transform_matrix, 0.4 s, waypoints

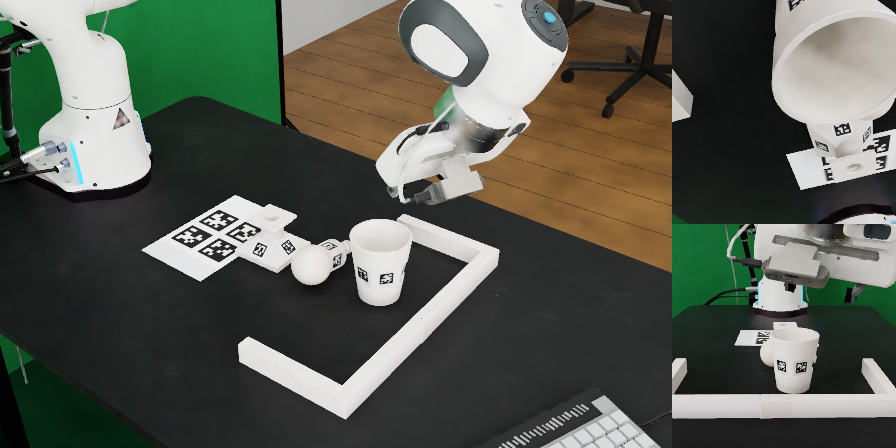R 598 41 186, -49 1 -87, -26 -96 14, 79. Camera 1065 -803 740, -49 68 -55, 81 58 0
matrix: 0.831 -0.257 -0.493 0.598 -0.292 -0.956 0.006 0.041 -0.473 0.139 -0.870 0.186; gripper: 0.079

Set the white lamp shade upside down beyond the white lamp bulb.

done
